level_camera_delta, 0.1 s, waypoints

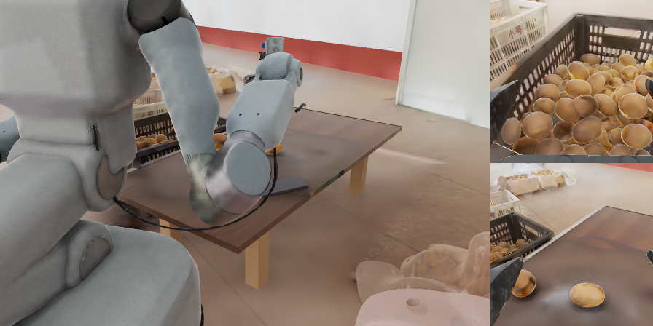R 70 238 1168, -2 27 96, 100 -2 2, 101. L -451 402 1413, 34 28 90, 93 3 -36, 101. Camera 514, 0 39 92, 100 0 0

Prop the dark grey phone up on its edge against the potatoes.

R501508505497493498486
